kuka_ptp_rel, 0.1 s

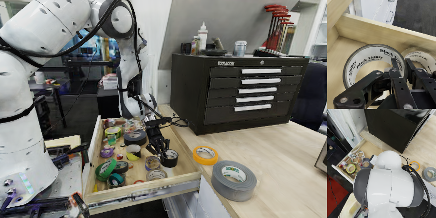R joints 12 47 9 -116 -68 118 -19, 478 10 -47, 4 -77 -63, -100 -9 4, 13. Camera 177 -537 448, 44 82 -36, 88 -47 2

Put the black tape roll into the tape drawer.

PTP_REL {A1 -0.30, A2 1.38, A3 -0.22, A4 1.05, A5 -0.17, A6 1.16, A7 1.16}
GRIP(0.0)
